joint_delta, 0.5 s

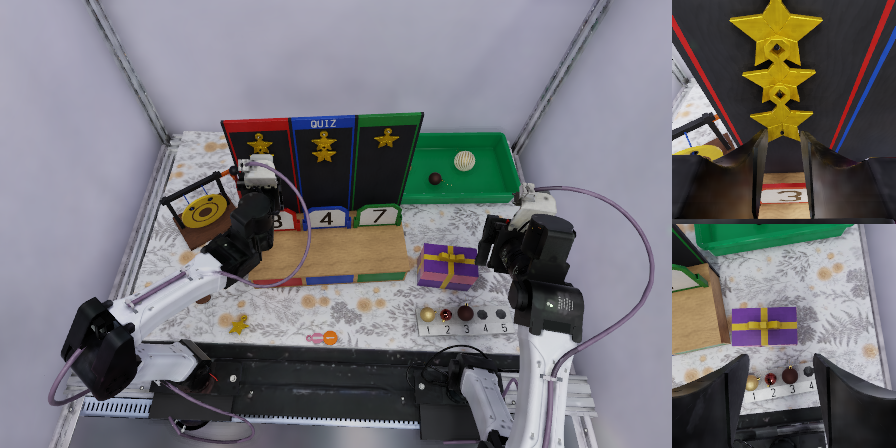R joints -9 49 70 -57 -2 -1, 226 -331 304, 82 -8 -57, -10 -99 0, 58. L joints -38 75 51 18 -43 -1, 384 156 286, 99 9 -6, 9 -99 -4, 31. Camera -148 -20 999, 51 1 -86, 4 -100 1

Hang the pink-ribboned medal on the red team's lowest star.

R533494491494517499501 L488485491493487498529
